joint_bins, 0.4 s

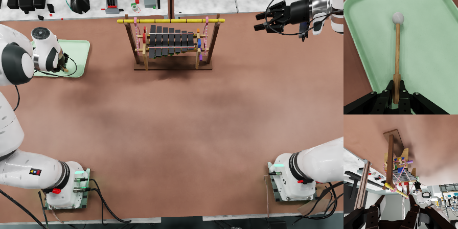R joints 18 -14 -15 -133 64 123 74, 528 -334 405, 25 80 -54, -95 30 1, 52. L joints -12 33 20 -121 11 163 -66, 609 649 28, 15 25 -95, 86 -52 0, 15. Camera -90 16 1039, 36 1 -93, -3 -100 -2

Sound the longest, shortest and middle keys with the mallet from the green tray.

128 128 128 128 128 128 128 147 128 128 128 128 128 128 128 0
